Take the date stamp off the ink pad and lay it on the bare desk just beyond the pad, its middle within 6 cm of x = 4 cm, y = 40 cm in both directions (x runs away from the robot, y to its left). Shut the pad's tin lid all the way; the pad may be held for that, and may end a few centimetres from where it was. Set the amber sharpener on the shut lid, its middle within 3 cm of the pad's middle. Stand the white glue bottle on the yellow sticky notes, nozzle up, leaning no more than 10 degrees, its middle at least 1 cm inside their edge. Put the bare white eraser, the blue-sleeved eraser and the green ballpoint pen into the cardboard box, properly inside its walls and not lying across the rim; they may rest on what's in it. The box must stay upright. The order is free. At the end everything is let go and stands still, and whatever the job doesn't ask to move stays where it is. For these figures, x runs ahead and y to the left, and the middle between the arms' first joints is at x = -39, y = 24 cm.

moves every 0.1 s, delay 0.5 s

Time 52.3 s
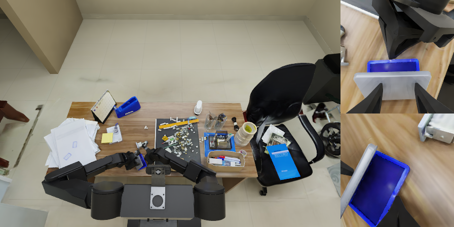C557 R458816362439579508552533579000e559776328 L450805355551583523543498410043e362734311

R500502498 L496514502
R500501498 L496514501
R500501498 L497515501
R500502498 L496513500
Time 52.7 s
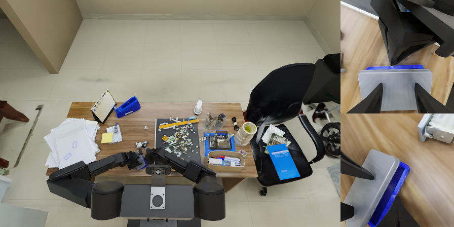C557 R458816362439579508552533579000e559776328 L452809357551583523543499410043e364738313

R500501498 L494511499
R500501498 L493509498
R500501498 L493509498
R500502498 L493508498
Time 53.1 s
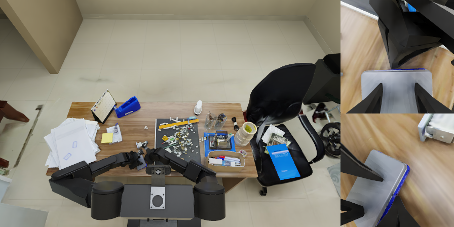C557 R458816362439579508552533579000e559776328 L453811358551583524543499410043e365740314

R500501498 L493508498
R500501498 L494506499
R500501498 L496504499
R500502498 L496504499
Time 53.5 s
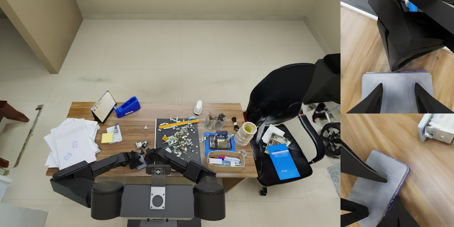C557 R458816362439579508552533579000e559776328 L453812358551583524543499410043e366740314

R500501498 L496504499
R500501498 L496504499
R500502498 L496503499
R500501498 L497503499
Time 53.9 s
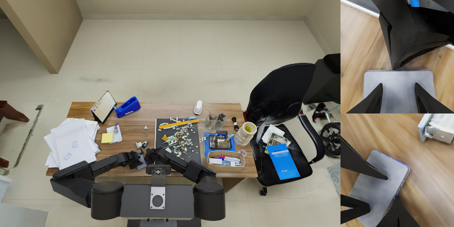C557 R458816362439579508552533579000e559776328 L453813359550583524544500410043e366740314

R500502498 L498503499
R500501498 L498503499
R500501498 L498503499
R500501498 L498503499
R500502498 L498503499
R500502498 L498503499
R500501498 L498503499
R500502498 L498503499
R500501498 L498503499
R502494499500499498500 L496496498500499499500
R503487499 L495490498501499499500
R505472502501499496500 L495481497501499498500
R508459509503501496500 L496473496502499497500
R512452520506501498514 L502466497503499495500
R517453528507501498507 L510464498504499494500
R533463537507502496508 L521469501504499493500
R544470540507503495500 L529474503504500493500
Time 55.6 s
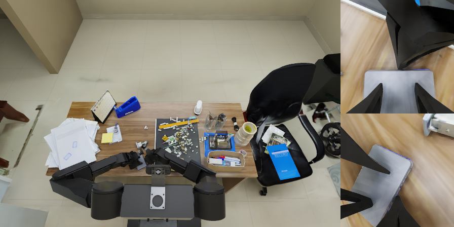C557 R459816360442582504553533578000e559776328 L451813358550583525545499411043e365740313

R557474544506503493512 L539480506504500493500
R561472546506502493511 L552481509504500491500
R565469550507503492516 L559481509505500490500
R566469549507504492510e545456517 L555481510505500490500e527534512
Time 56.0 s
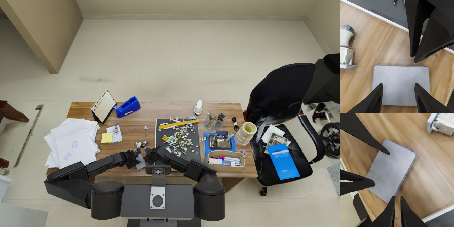C557 R462808358448585502553531579008e560774330 L450806358551582528548500412043e363736311

R565469547507503492515e544453516 L551482509504500491500e528533510
R567469547508502490511 L549485511504499491500
R562472543506502491515 L546489512504498492500
R560476541505503492510 L541493514504497493500
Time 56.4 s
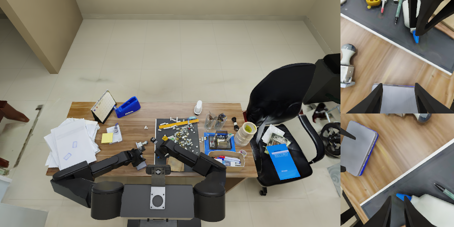C557 R481805367458591503556523580017e573767334 L458803361552579533552501415043e366741314

R553477540505505493510e526459507 L532500509503499494509
R545477536505505495506e521460508 L523506506502499495509
R531478529506502495505 L512510503501499497512
R520482522504502498500 L510509501501500497508
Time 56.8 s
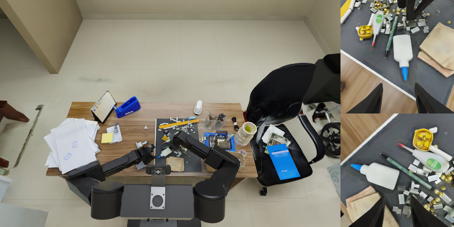C557 R505799379471595507559512580035e588753337 L476799365559572538554500416043e377753318

R510484516504502500500 L508501500501501498505
R508483517504503500500e505485505 L506496499
R507482516504502500500e505485505 L507493498
R506482516504501501500 L507492498
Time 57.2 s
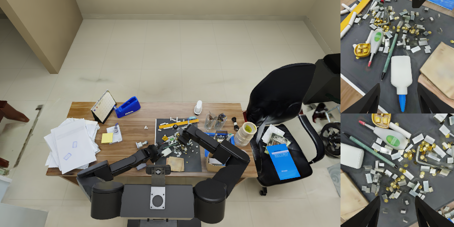C557 R525796389482598509561504579048e598741339 L488801371562566544557501418052e386761321

R506482516505502501500 L507492498
R506483515504503501500 L507492498
R504485512504502501500 L507492498
R501490508 L505494499
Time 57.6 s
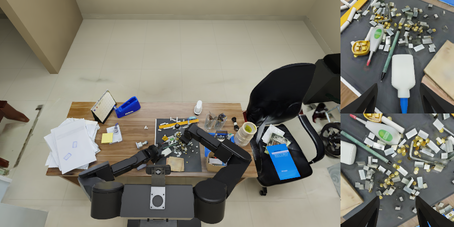C557 R527796389484598508560503580049e599739339 L488804371561565545558501419057e387762321

R500495503 L504494499
R499497501 L502495500
R499497501 L501496501
R499498501 L501498501
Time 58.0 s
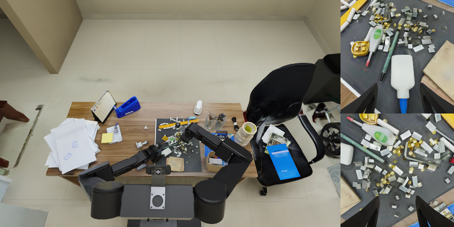C557 R529794392484598511561501579049e599737340 L488804371561565545558501419057e388762321

hold
hold
hold
L503507502500499500500
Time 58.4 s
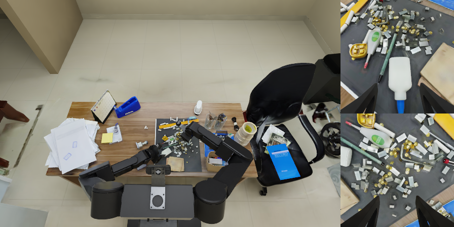C557 R529792393484598512562501579049e600736340 L489803371562564544558500418057e388763321

L506515503500498500500
L508524506
L505534505498498502500
L500534503497498503500
L499528502498499502500
L497519501
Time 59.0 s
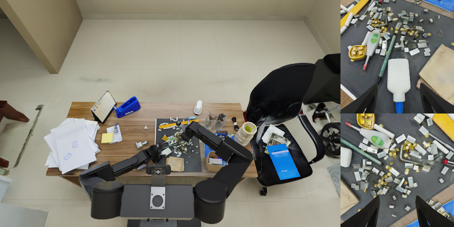C557 R529792393483598513562500578049e600736340 L491802371564563545557500418057e389763321

L495515499498499503500
L495511498498499502472
L497509498499499502472
L497509498499499502483
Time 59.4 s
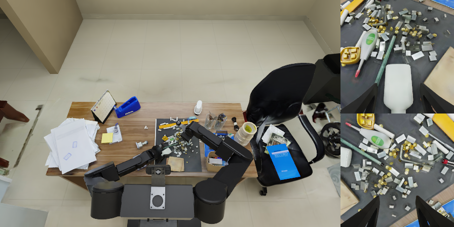C557 R529792393483598513562500578049e600736340 L495809373564562546559500419057e393766322

L495512497498499502500
L494512497498499502500
L494512497498499502500
L494511497498499502500
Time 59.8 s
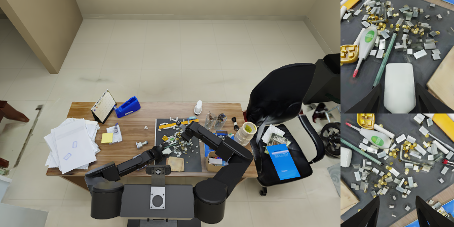C557 R529792393483598513562500578049e600736340 L495811374563563546559500419047e394767323

L494504497498499502500
L494498497498499502500
L496486497
L498474498
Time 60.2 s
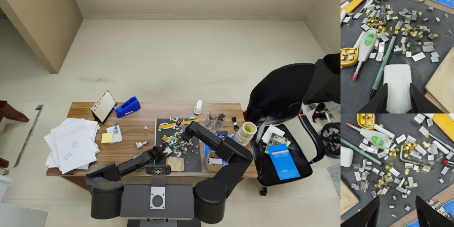C557 R529792393483598513562500578049e600736340 L495810374564561546558500419030e394767323

L499470501
L499468505504501498500
L500475506503500497500
L499478509504500497500e496497500
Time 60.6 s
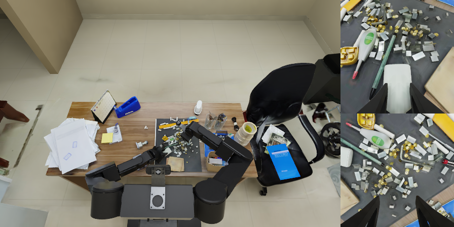C557 R529792393483598513562500579049e600736340 L495810374563563546559500419030e395767323

L498480511504500498500
L498482509504499498500
L500484507504500498500
L501483506504500497500
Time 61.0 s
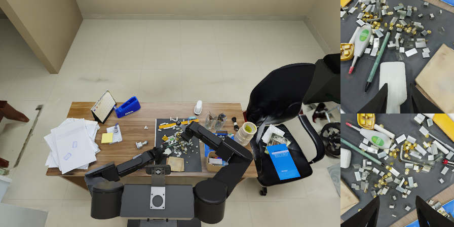C557 R529792393483598513562500579049e600736340 L495808370561567542558498419030e394766322

L499488505503500498500
L498493504
L498496503
L499496503
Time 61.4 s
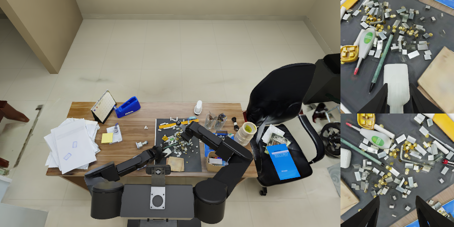C557 R529792393483598513562500579049e600736340 L495806371561566543559498419030e393766322

L500497502
L500498502
hold
hold
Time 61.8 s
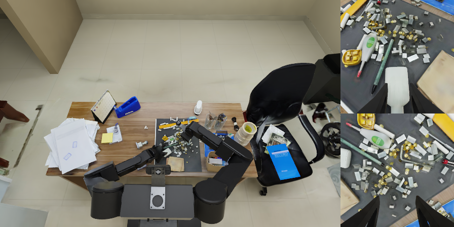C557 R529792393483598513562500579049e600736340 L495804372562565544559498419030e393766322

L499504500500499500515
L498507499500499500515
L497512497499499501521
L496517496498499501514
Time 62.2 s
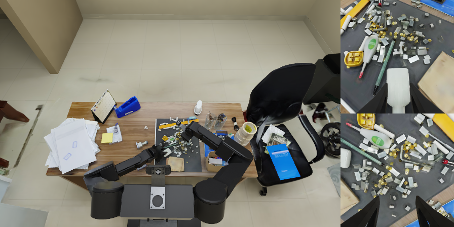C557 R529792393483598513562500579049e600736340 L494803372563564545559499419030e393766322

L496523496498499501508
L496530496497498502500
L497533495496499502500
L500531493496500502500
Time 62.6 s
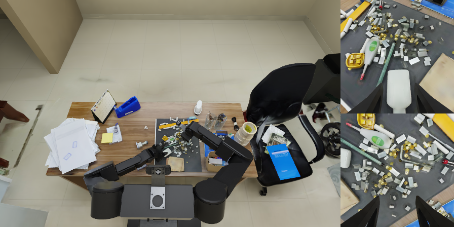C557 R529792393483598513562500579049e600736340 L495802373563563546559500419043e393766322

L501528492497500502500
L503525491497500501500
L505520490496501500500
L505517490496500501500
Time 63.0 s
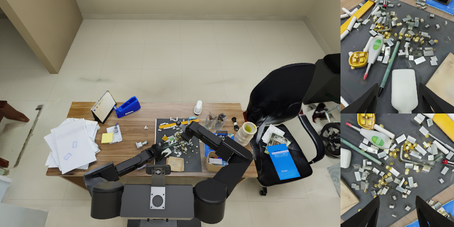C557 R529792393483598513562500579049e600736340 L494804375563561548560501420055e393766322

L503516491496500502500
L504516489496500501500
L503516490496500501474
L504516490496501501474
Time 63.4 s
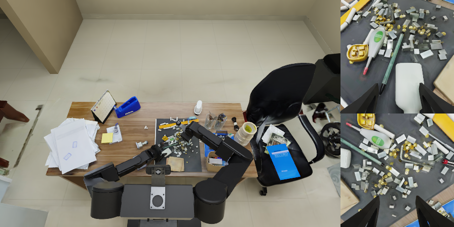C557 R529792393483598513562500579049e600736340 L492810376562562549561502421055e393767321

L501516491496500502485
L496516495497499503500
L495515495497499503500
L496515494497499502500
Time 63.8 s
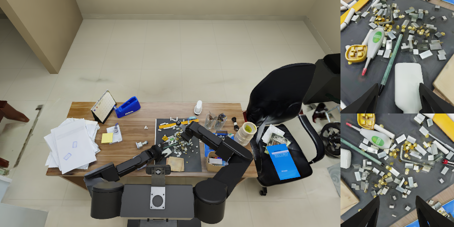C557 R529792393483598513562500579049e600736340 L493810376562561549560502420050e393767321

L496508494497500502500
L496502494497500502500
L496490495497500502500
L499477495
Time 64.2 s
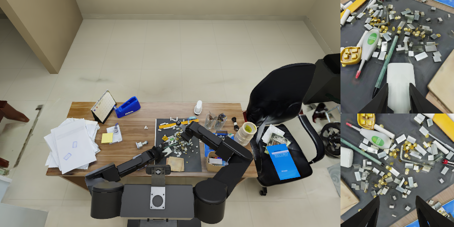C557 R529792393483598513562500579049e600736340 L495810375563561548560501420028e394768321

L499474499
L500472503503500498500e495497499
L501478504503500498500e497499499
L502479506504500496500
L503485503503501497500
L502486503503501497500
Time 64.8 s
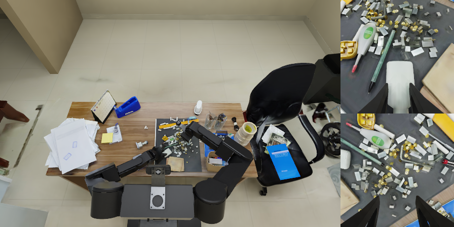C557 R529792393483598513562500579049e600736340 L494810372560566544560498420028e394768321

L502486503503500497500
L501486503503500498500
L501489502
L500494502
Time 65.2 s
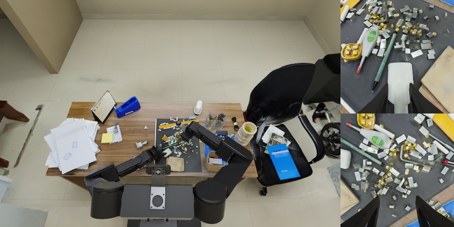C557 R529792393483598513562500579049e600736340 L493807372560566545561499420028e393767321

L498497503
L498498502
L499498501
hold
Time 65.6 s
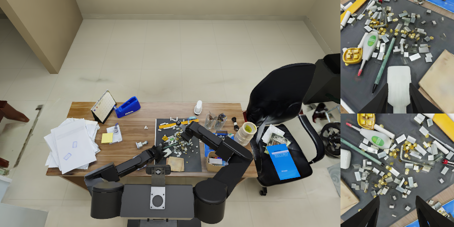C557 R529792393483598513562500579049e600736340 L494804372562564545560499420028e393767321

hold
hold
hold
L502504500500501500520
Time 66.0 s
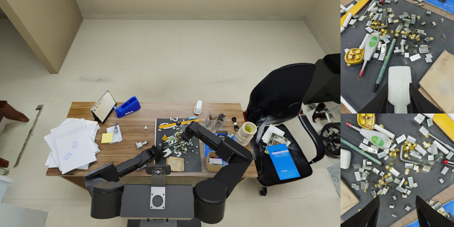C557 R529792393483598513562500579049e600736340 L494804372562564546560499420028e393767321

L503508501500501500520
L503515501499501500519
L503521501499500501509
L501526501498500502505
L503527499
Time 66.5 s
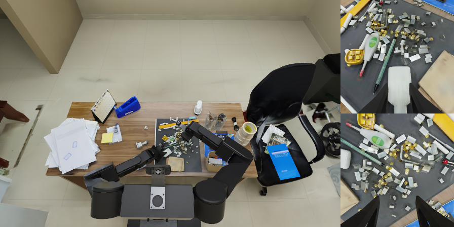C557 R529792393483598513562500579049e600736340 L494803372562564546560499420032e393767321

L506525497
L507522496
L507517494
L504516494497500501500
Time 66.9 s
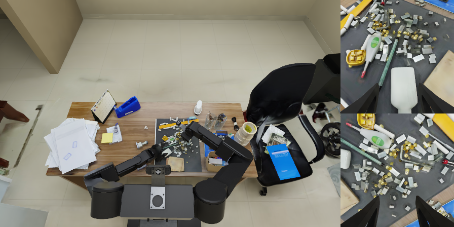C557 R529792393483598513562500579049e600736340 L493806374562563547560501420054e393767321

L503516493497500501500
L503516493497500501500
L502516493497500502482
L503515493496500502482
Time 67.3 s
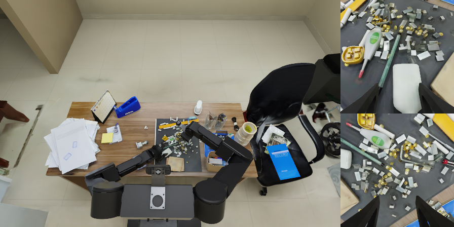C557 R529792393483598513562500579049e600736340 L494810376563562547560501420054e394768321

L500515493496500502490
L496515496497499502500
L496514496498499502500
L496514496497499502500
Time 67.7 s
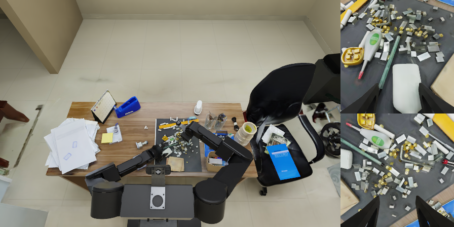C557 R529792393483598513562500579049e600736340 L494810376563561548560501420050e394768321

L496514496497499503500
L496514496497500503500
L497514496497500502500
L496514497498499502500
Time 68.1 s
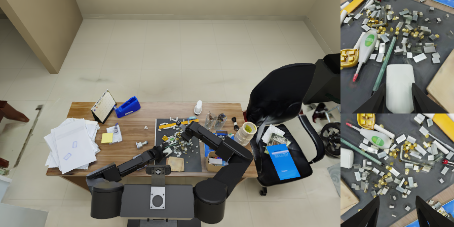C557 R529792393483598513562500579049e600736340 L496810375564561547559500419035e395768321

L495514497498499503500
L496514496497499503500
L496514496497500503500
L496514496497500502500
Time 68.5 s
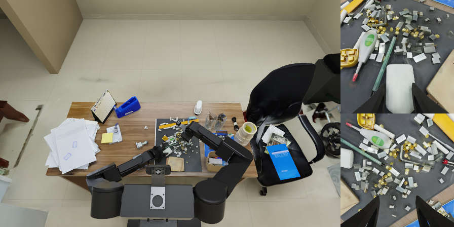C557 R529792393483598513562500579049e600736340 L496810375564561547559500419035e395769321

L496514497497499502500
L495514497498499503500
L495514497498499503500
L496514496497499502500
